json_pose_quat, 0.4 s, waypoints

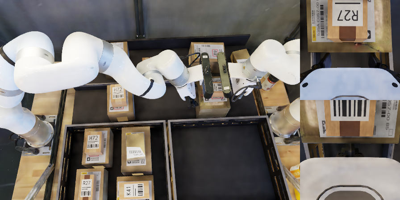R 104 -292 138, 0 12 -99, 100 -3 0, 0. L 105 -139 120, -2 -45 -89, -100 3 0, 81. Camera -321 50 988, 43 0 -90, -4 -100 -2
{"right": {"position": [0.104, -0.292, 0.138], "rotation": [0.042, -0.715, -0.697, -0.044], "gripper": 0.000}, "left": {"position": [0.105, -0.139, 0.120], "rotation": [0.166, 0.677, -0.699, 0.159], "gripper": 0.081}}

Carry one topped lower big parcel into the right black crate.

{"right": {"position": [0.106, -0.288, 0.147], "rotation": [0.045, -0.714, -0.697, -0.053]}, "left": {"position": [0.105, -0.143, 0.132], "rotation": [0.172, 0.675, -0.698, 0.167], "gripper": 0.082}}
